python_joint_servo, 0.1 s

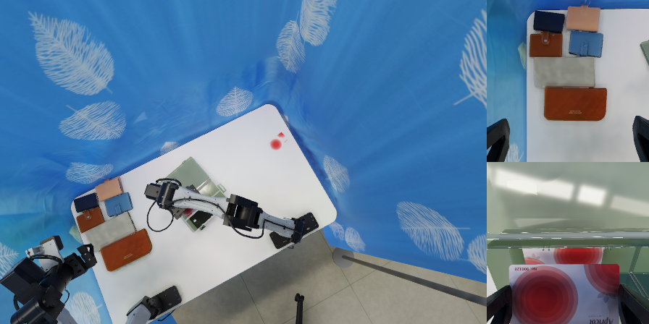R joints 48 135 120 -79 -2 33, 290 22 67, -8 -3 -100, 25 -97 1, 84. L joints 13 76 99 -85 6 11, 268 356 321, 48 0 -88, 1 -100 0, 98. Camera 106 -144 1192, 20 -9 -97, -46 -89 -1
right.servo_j([0.838, 2.356, 2.089, -1.380, -0.039, 0.579])
right.gripper.move(0.084)
left.servo_j([0.231, 1.331, 1.727, -1.484, 0.107, 0.197])
left.gripper.move(0.098)

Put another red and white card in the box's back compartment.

right.servo_j([0.829, 2.368, 2.058, -1.344, -0.047, 0.579])
right.gripper.move(0.081)
